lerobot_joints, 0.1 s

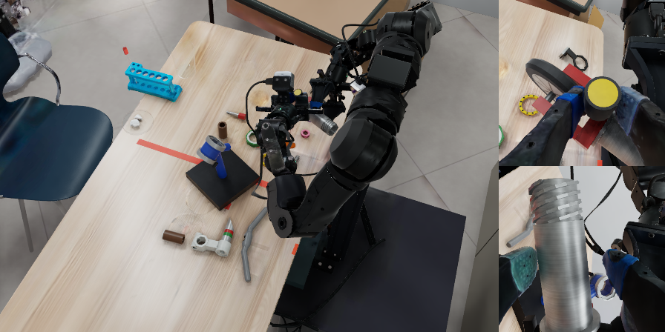R joints -18 61 -23 94 -39 -13 68, 134 -93 216, 1 99 -15, 38 13 91, 49. L joints -25 -22 53 103 -56 -26 41, 195 -119 244, -3 -93 -36, -95 -8 29, 22. Camera -20 739 1240, 21 -52 -83, -93 -38 0
{"right_j1.pos": -18.0, "right_j2.pos": 61.5, "right_j3.pos": -22.9, "right_j4.pos": 93.6, "right_j5.pos": -38.9, "right_j6.pos": -13.1, "right_j7.pos": 68.1, "right_grip.pos": 53, "left_j1.pos": -24.6, "left_j2.pos": -22.4, "left_j3.pos": 53.0, "left_j4.pos": 103.2, "left_j5.pos": -55.6, "left_j6.pos": -26.3, "left_j7.pos": 40.8, "left_grip.pos": 24}

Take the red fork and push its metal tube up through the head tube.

{"right_j1.pos": -18.0, "right_j2.pos": 61.5, "right_j3.pos": -22.9, "right_j4.pos": 93.6, "right_j5.pos": -38.9, "right_j6.pos": -13.1, "right_j7.pos": 68.1, "right_grip.pos": 54, "left_j1.pos": -24.3, "left_j2.pos": -22.6, "left_j3.pos": 52.9, "left_j4.pos": 103.5, "left_j5.pos": -56.5, "left_j6.pos": -26.4, "left_j7.pos": 39.9, "left_grip.pos": 0}
